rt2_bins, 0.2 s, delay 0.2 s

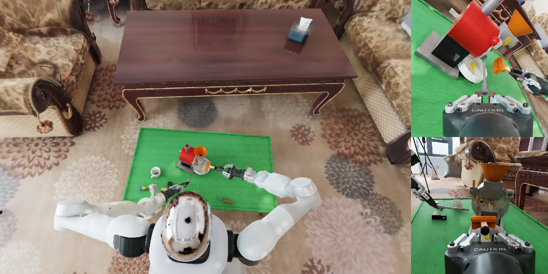R 474 -88 322, 26 93 -27, 97 -25 7, 19. L 368 80 311, 64 -65 -40, -23 -67 71, 10. Camera -85 -34 1651, 51 2 -86, 8 -100 2

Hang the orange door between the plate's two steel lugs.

0 133 135 122 144 127 123 255 128 128 128 128 128 128 255
